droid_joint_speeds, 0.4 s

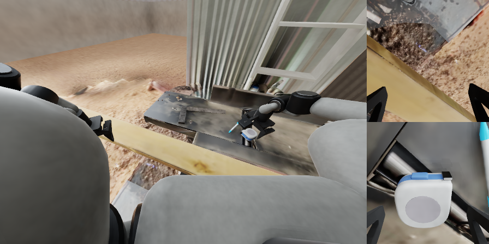R joints -12 93 -12 -138 -9 11 -76, 419 -287 45, 0 -1 -100, 93 37 0, 89. L joints -71 107 -71 -117 -31 -60 -52, 280 369 144, -1 0 -100, -41 91 0, 89. Torso joints 600. Base. Camera 65 61 476, 69 0 -72, 0 -100 0

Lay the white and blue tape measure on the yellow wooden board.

[0.11, -0.13, -0.01, 0.05, -0.17, 0.01, 0.00, 0.45, 0.00, 0.00, 0.00, 0.00, 0.00, 0.00, 0.00, 0.01, 0.000, 0.000, 0.000, 0.000]
